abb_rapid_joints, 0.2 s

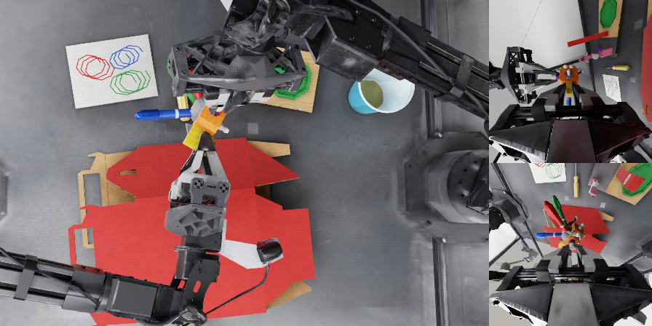R joints -24 14 -21 23 90 60, 109 -21 268, -33 25 -91, 10 -95 -30, 13. L joints -18 25 -3 75 95 -10, 64 1 236, 97 -12 -20, -17 26 -95, 12. Camera 1 -9 867, 6 -7 -100, -2 -100 7
T_ROB_R: MoveAbsJ [-23.9,13.6,-21.2,22.5,90.4,59.6], vmax, fine, tool0;
T_ROB_R: g_MoveTo 13.3;
T_ROB_L: MoveAbsJ [-18.2,24.9,-2.9,75.3,95.3,-10.2], vmax, fine, tool0;
T_ROB_L: g_MoveTo 11.9;

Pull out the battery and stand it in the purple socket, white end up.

T_ROB_R: MoveAbsJ [-24.1,13.9,-21.6,22.8,91.2,59.8], vmax, fine, tool0;
T_ROB_R: g_MoveTo 0.0;
T_ROB_L: MoveAbsJ [-18.3,25.0,-3.0,75.2,95.4,-10.3], vmax, fine, tool0;
T_ROB_L: g_MoveTo 0.0;
